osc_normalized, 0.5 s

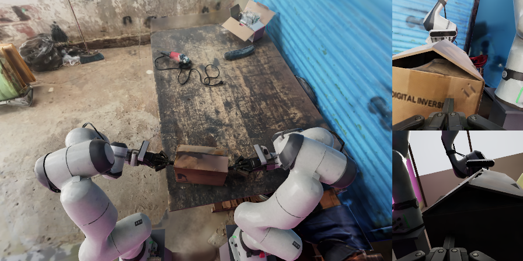R 325 -217 184, -9 99 -7, 98 7 -21, 0. L 374 92 183, -21 -98 -7, -96 19 20, 0. Camera -99 -1 1202, 55 -4 -83, -6 -100 1

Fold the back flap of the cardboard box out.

[0.167, -0.018, 0.129, -0.338, 0.337, -0.309, 0.99, 0.094, -0.027, 0.150, 0.450, 0.331, 0.036, 1.00]
